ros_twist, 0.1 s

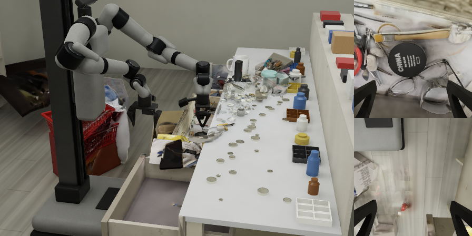R 294 -188 -37, -4 -1 -100, 100 -1 -4, 89. L 507 24 -90, -1 0 -100, -20 98 1, 84. Camera 802 -1968 775, -19 90 -39, 98 20 0

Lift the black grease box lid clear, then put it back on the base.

right_twist: {linear: {x: 0.000, y: 0.000, z: 0.000}, angular: {x: 0.00, y: 0.00, z: 0.00}}
right_gripper: {position: 0.089}
left_twist: {linear: {x: -0.002, y: -0.005, z: -0.023}, angular: {x: -0.04, y: 0.05, z: 0.05}}
left_gripper: {position: 0.084}
